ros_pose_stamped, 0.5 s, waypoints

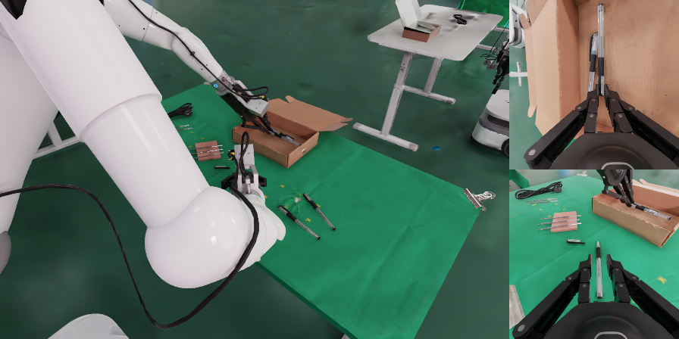R 384 -108 46, 60 67 -44, 74 -67 -1, 25. L 648 12 21, 52 -32 -79, -84 -3 -54, 10. Camera -136 -627 663, 58 52 -63, 67 -74 0
right_pose: {position: {x: 0.3838, y: -0.1079, z: 0.0462}, orientation: {x: -0.776, y: -0.341, z: -0.483, w: 0.222}}
right_gripper: {position: 0.0253}
left_pose: {position: {x: 0.6485, y: 0.0122, z: 0.0212}, orientation: {x: -0.645, y: 0.692, z: -0.313, w: 0.086}}
left_gripper: {position: 0.0096}

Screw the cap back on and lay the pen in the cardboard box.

right_pose: {position: {x: 0.3851, y: -0.1075, z: 0.0444}, orientation: {x: -0.776, y: -0.347, z: -0.481, w: 0.216}}
right_gripper: {position: 0.0259}
left_pose: {position: {x: 0.6482, y: 0.0095, z: 0.0217}, orientation: {x: -0.645, y: 0.691, z: -0.315, w: 0.085}}
left_gripper: {position: 0.0000}
